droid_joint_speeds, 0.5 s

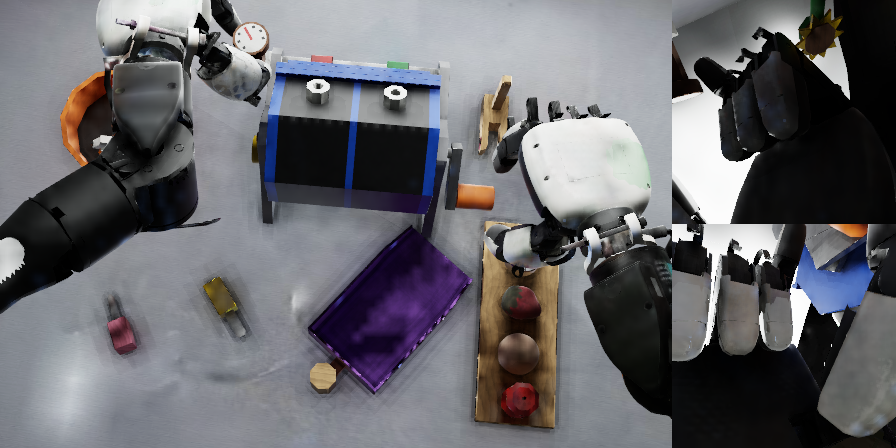R joints -35 -62 58 55 35 -97, 491 -98 103, 10 77 -63, -99 -2 -17, 47, tips 43 109 69, 45 37 76, 27 74 5, 40 74 -9, 51 73 -27. L joints 18 -76 81 -104 -50 122, 597 147 130, 45 -76 -47, 85 53 -4, 32, tips 35 -102 70, 35 -44 71, 12 -75 5, 24 -76 -10, 38 -78 -26. Camera 229 24 890, 27 3 -96, 11 -99 0

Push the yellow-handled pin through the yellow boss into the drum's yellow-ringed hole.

[0.00, 0.00, 0.00, 0.00, 0.00, 0.00, 0.54, 0.000, 0.000, 0.000, 0.000, 0.000, 0.000, 0.000, 0.000, 0.000, 0.000, 0.000, 0.000, 0.000, 0.000, 0.000, 0.01, 0.28, -0.34, 0.15, -0.06, -0.06, 0.59, 0.000, 0.000, 0.000, 0.000, 0.000, 0.000, 0.000, 0.000, 0.000, 0.000, 0.000, 0.000, 0.000, 0.000, 0.000]
